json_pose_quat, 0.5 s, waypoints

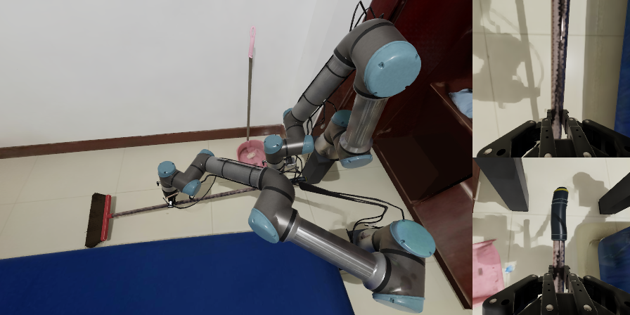R 294 -115 290, -20 13 -97, 4 99 13, 21. L 845 -125 173, 15 12 -98, 4 99 13, 21. Camera 564 330 1266, -7 -54 -84, -99 13 0
{"right": {"position": [0.294, -0.115, 0.290], "rotation": [0.100, -0.015, -0.993, -0.066], "gripper": 0.021}, "left": {"position": [0.845, -0.125, 0.173], "rotation": [0.071, 0.026, 0.995, 0.063], "gripper": 0.021}}

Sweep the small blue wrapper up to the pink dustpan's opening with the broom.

{"right": {"position": [0.295, -0.105, 0.248], "rotation": [0.080, -0.017, -0.995, -0.062], "gripper": 0.000}, "left": {"position": [0.851, -0.122, 0.151], "rotation": [0.090, 0.030, 0.994, 0.061], "gripper": 0.000}}
